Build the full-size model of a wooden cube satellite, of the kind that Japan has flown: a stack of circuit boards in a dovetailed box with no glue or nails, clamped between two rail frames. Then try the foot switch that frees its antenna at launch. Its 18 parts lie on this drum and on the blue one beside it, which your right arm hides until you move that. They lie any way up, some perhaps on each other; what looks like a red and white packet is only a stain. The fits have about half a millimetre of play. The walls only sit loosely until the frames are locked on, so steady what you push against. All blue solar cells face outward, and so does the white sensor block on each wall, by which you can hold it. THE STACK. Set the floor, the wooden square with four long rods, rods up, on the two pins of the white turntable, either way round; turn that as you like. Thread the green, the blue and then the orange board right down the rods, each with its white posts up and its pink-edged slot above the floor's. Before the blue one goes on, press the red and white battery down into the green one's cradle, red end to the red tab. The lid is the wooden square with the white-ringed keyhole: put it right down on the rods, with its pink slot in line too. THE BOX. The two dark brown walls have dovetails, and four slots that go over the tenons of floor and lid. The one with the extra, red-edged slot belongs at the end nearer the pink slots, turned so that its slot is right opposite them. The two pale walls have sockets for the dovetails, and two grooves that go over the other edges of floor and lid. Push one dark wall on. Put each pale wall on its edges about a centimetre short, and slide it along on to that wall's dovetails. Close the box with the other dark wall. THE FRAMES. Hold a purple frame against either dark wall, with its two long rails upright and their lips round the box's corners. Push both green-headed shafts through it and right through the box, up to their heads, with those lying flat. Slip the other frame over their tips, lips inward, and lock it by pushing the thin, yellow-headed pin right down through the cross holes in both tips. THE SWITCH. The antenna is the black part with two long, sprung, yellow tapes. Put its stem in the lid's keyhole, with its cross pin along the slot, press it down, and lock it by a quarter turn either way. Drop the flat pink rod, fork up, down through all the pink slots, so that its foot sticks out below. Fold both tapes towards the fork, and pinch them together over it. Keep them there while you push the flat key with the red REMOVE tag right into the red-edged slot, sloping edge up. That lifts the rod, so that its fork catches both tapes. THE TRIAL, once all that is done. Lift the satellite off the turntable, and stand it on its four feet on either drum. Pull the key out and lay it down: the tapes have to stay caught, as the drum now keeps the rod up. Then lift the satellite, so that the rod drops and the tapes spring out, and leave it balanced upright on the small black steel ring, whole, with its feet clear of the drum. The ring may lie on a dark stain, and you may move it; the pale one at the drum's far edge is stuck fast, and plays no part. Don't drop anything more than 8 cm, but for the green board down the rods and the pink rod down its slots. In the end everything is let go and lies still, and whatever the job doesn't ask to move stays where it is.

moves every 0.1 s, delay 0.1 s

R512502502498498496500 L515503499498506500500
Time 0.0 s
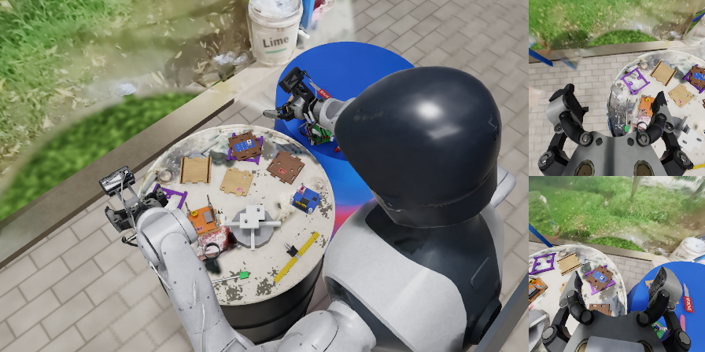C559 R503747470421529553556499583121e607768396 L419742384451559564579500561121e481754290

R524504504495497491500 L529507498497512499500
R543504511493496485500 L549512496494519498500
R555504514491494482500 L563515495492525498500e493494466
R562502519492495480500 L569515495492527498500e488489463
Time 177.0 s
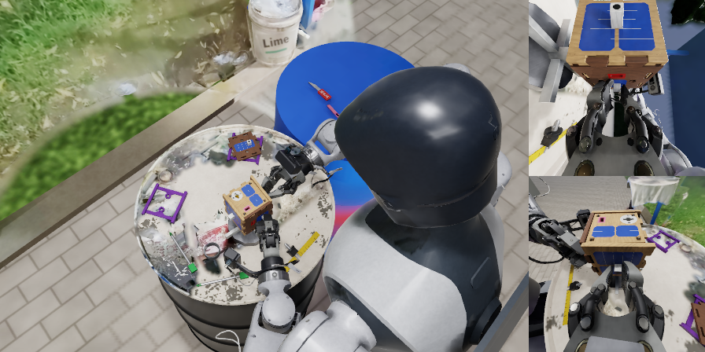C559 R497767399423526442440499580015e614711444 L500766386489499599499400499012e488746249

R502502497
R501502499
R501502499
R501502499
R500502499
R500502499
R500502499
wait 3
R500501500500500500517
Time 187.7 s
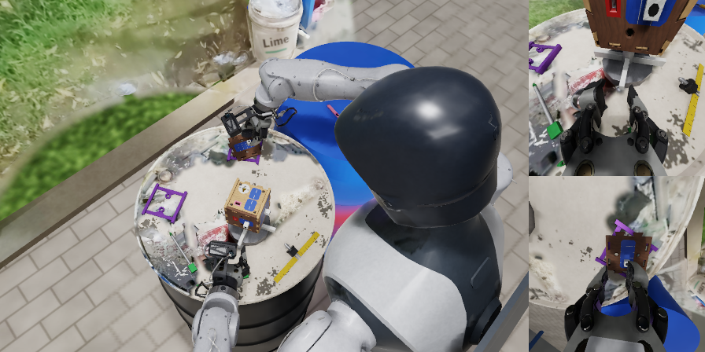C559 R486784454465592480455502589032e579707439 L479791373513534593599499486036e473729246

R520505445482488524500 L499495488
R519505445482488525500 L500498496
R519505444482488524500
R519506445482488524500
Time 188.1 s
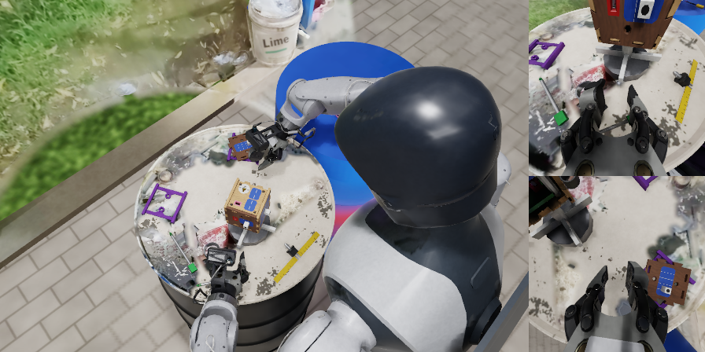C559 R493784429440561448436502577032e599717443 L479789369513534593599499486036e473725243

R513507447484489521500
R508510450486491517500
R495510463492495509500
R486512474497499501500
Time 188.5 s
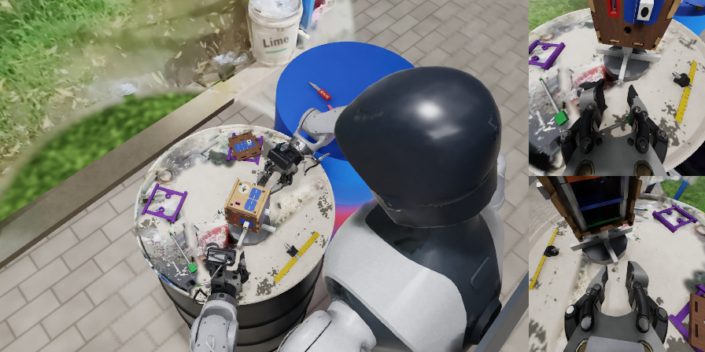C559 R496787412436536432427498568032e604726441 L479789369513534593599499486036e473724243

R487505484
R494503487
R502501492500501500500
R507500493500502500500
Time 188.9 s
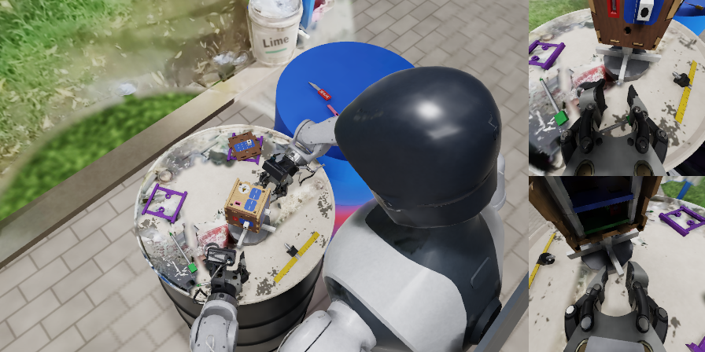C559 R493790406436535432427499568032e602729439 L479789369513534593599499486036e473724243

R513500495499506500500
R517500493499509500500e527493503
R517500492499507500500e523493502
R514501493500505499500
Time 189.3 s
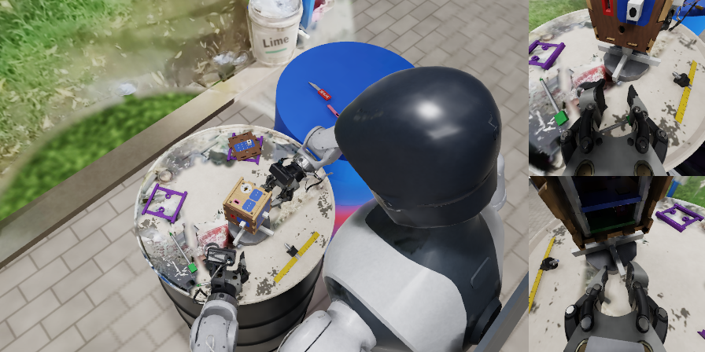C559 R497789404429534439434498575032e609728440 L479789369513534593599499486036e473724243

R504500499500501500500
R499501501499497500500
R496501502
R496498500
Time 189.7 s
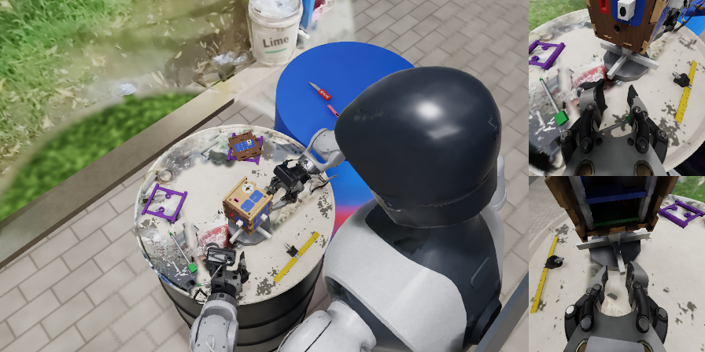C559 R499790404428534439435499576032e612727440 L479789369513534593599499486036e473724243

R498498499
R499498499
R499498500
R499498500
R499498500
hold
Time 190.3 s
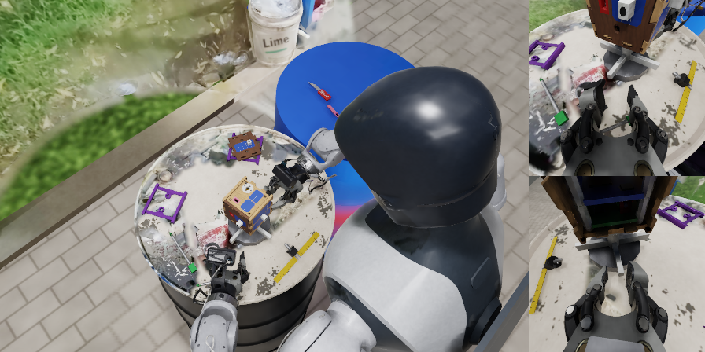C559 R498790404428534439435499576032e611727440 L479789369513534593599499486036e472724243

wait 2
R506497505 L500493502504506499500
R513494511 L499486503507511498500
R510492533505503492500 L493477506510516497500
R504491550510506484500 L494469508513521496500
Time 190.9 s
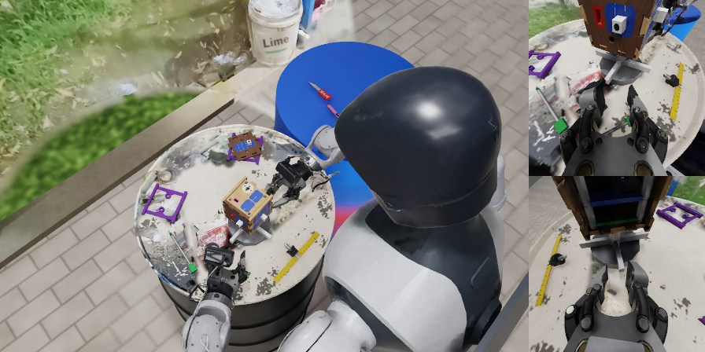C559 R501789407429536439435500576032e612725441 L481785370527526593596497473036e472725245

R489487561514508480500 L490466509515521496500
R481490563516508477500 L490466510515521496500
R475489562517508476500 L491474509511517497500
R475490560517508475500 L492480508508512498500
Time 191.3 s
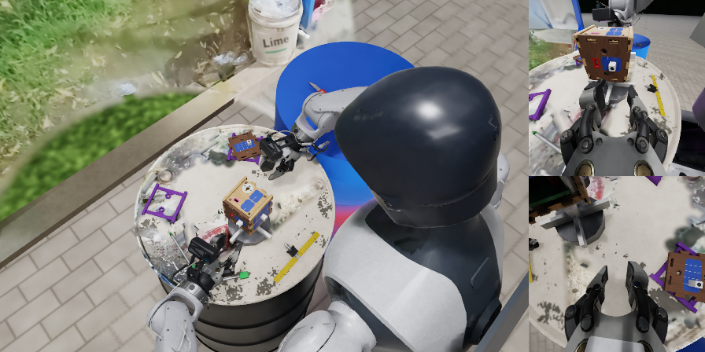C559 R497787434444573460446505584032e603715443 L479770372559503581581499441036e468730254

R474490560516508475500e437484495 L496491505504506499500
R473491560516509475500e426488484 L498499503
R476492545512507482500 Le492490504
R480493531510504487500 Le491488504
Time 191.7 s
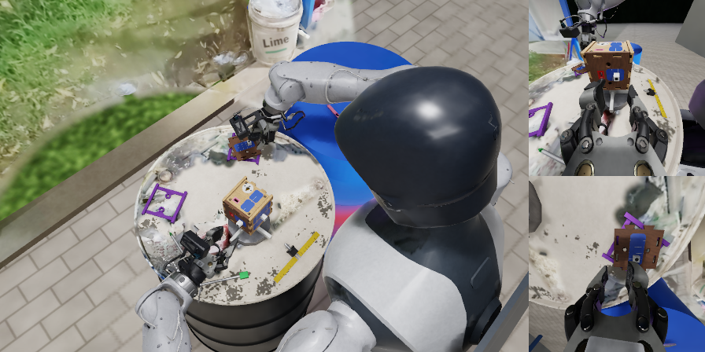C559 R489785456468593482457503590032e583709441 L478767373563499578578500437036e467732259

R491499516505502492500
R494499502
hold
hold
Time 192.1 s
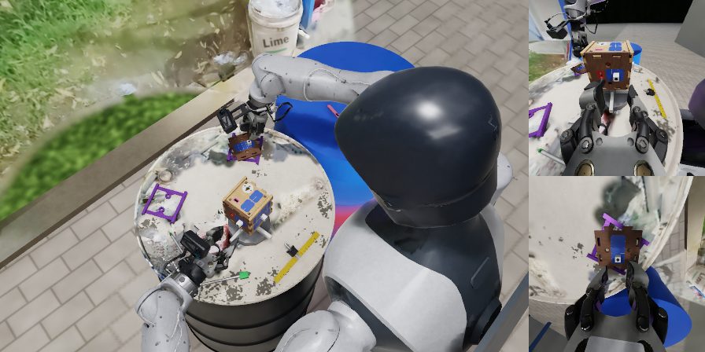C559 R485784462476596488460501592032e570708435 L478768373563500578578500437036e465730260

R502501500
R502501500 L498499501
hold
hold
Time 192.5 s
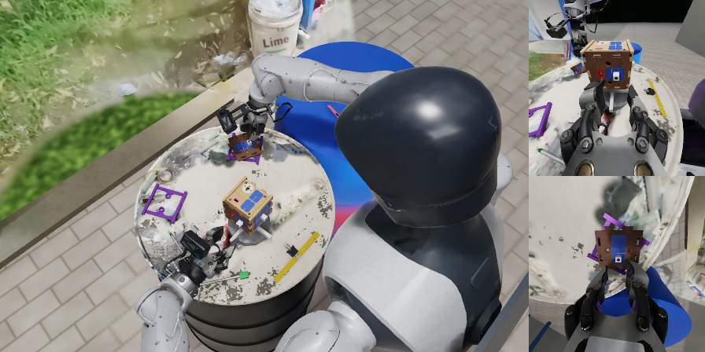C559 R485784462476596488460501591032e570708435 L478768373563500578578500437036e465730260

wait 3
R500512501501500500500 L507500511
R500523501 L514500521500501499500
R499528498 L518499521
R497525496 L515499517
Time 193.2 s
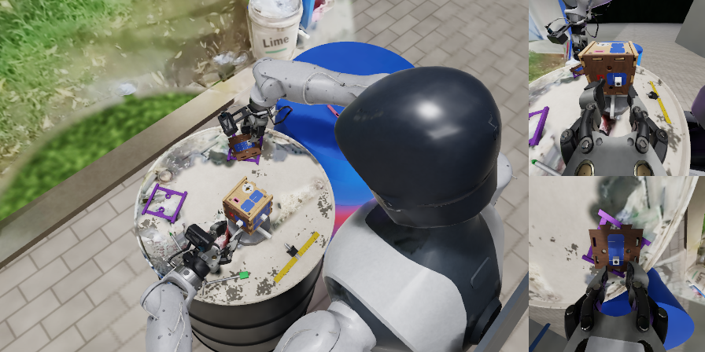C559 R486790463476597489460500592032e569710434 L482768379563499577577500437036e465732263

R498514496500500500468 L508499509500500500464e496498507
R500506497500500500468 L504499503501500500464e496495503
R500502499500500500481 L503500499500501500478
R500501500500500500488 L501500500500501500489
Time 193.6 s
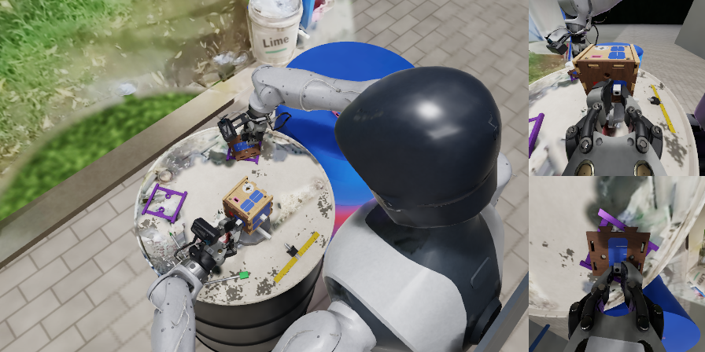C559 R485794462476596489460500592012e567713433 L483768382563499578578500437012e464732265

R500501500500500500488 L501500500500501500489
R500501499500500500488 L501500500500500500489
hold
hold
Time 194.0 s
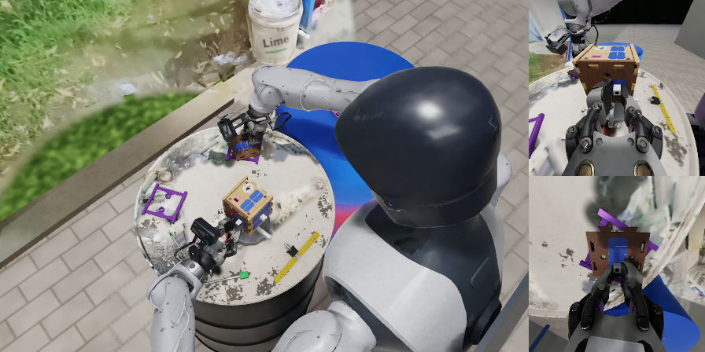C559 R485794462476596490461500592012e568712433 L483767382563499577577500437012e464732265

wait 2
R500492499
R500482499
R501468492493504502490
R504460484485508503490
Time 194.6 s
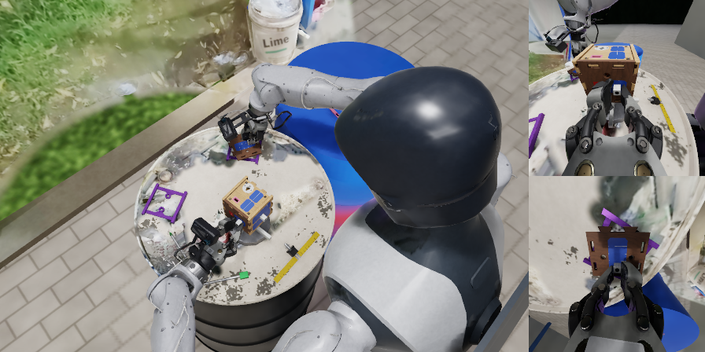C559 R486788459476596485462505593012e571711435 L483767382563499577577500437012e464732265

R508470476478511504490
R509481471474514505490
R513490468471515505490
R514491467471515504490
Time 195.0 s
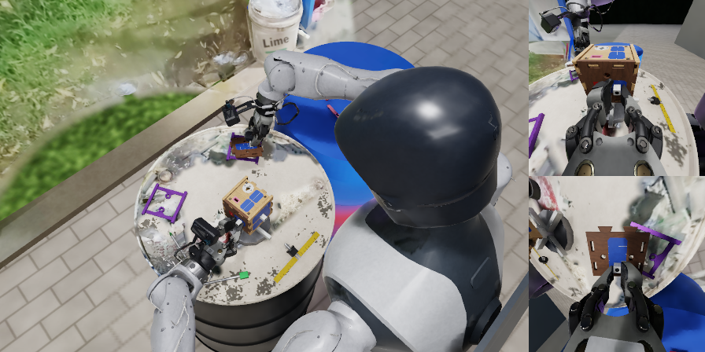C559 R489778447465583457479538590012e581712440 L483767382563499577577500437012e464732265

R515492467471516503490
R514491466471515504490
R515491467471515504490
R515491467471515504490
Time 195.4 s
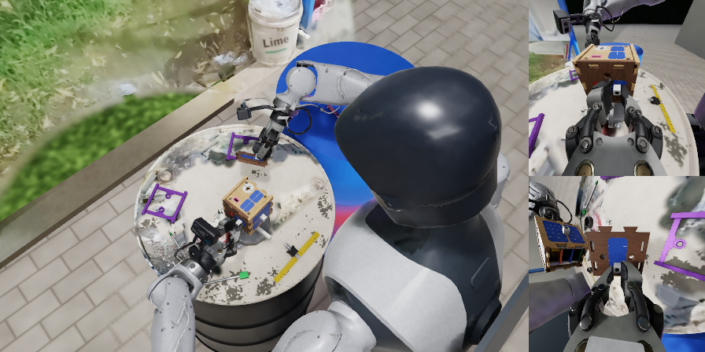C559 R493773433448557436494572569012e596719442 L483767382563499577577500437012e464732265

R515492467471515504490
R516493466471515504490
R516493466471515504490e542522489
R516493465471514503490e540521486
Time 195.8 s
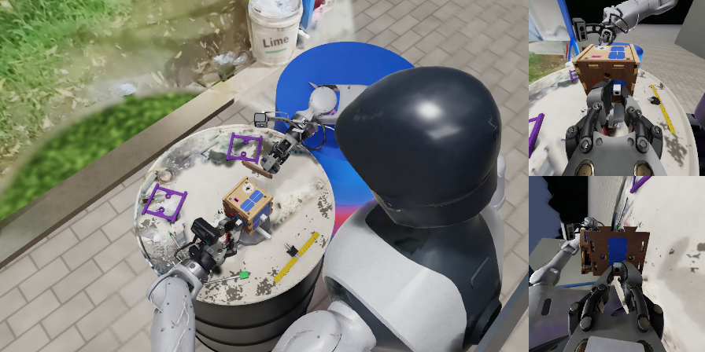C559 R497769421432528432500593538012e610725441 L483767382563499577577500437012e464732265

R511493463472513503490
R507494462475512503490
R500497470486507502490
R495500480496501500490
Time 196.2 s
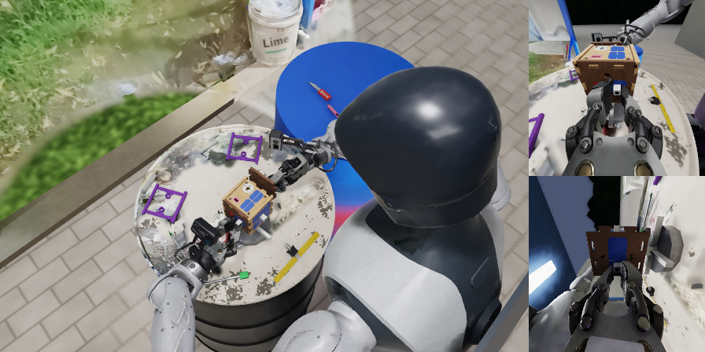C559 R501767406419500441500600501012e622732436 L483767382563499577577500437012e464732265

R494498491
R497497496
R499498500
R499498500
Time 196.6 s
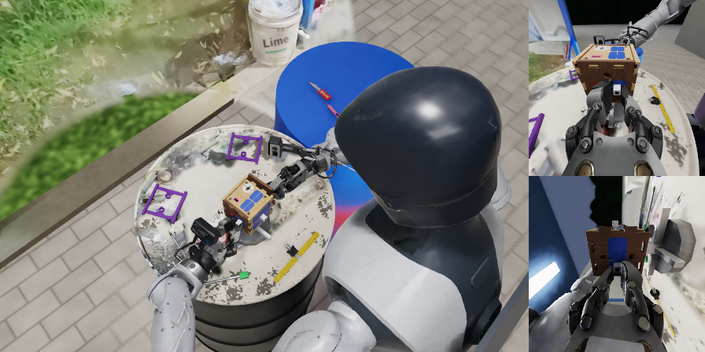C559 R499766404419500441499600500012e622733436 L483767382563499577577500437012e464732265

R499498500
R499498500
R499498500
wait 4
R500499498500501501490
R500499496
R502500495500502501490
R503500495
